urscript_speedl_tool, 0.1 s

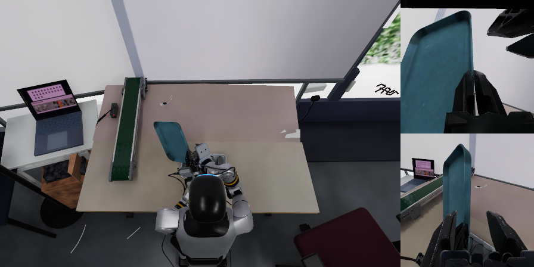R -38 941 510, -54 22 81, 83 2 56, 39. L -59 996 517, -15 -45 88, 94 -33 -1, 3. Camera 1189, 0 85 53, 100 1 0

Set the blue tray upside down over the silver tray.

speedl(in_tool([0.000, 0.000, 0.000, 0.00, 0.00, 0.00]), a=5) # right
rq_move(134) # right
speedl(in_tool([0.001, 0.001, 0.005, 0.01, 0.03, 0.02]), a=5) # left
rq_move(255) # left
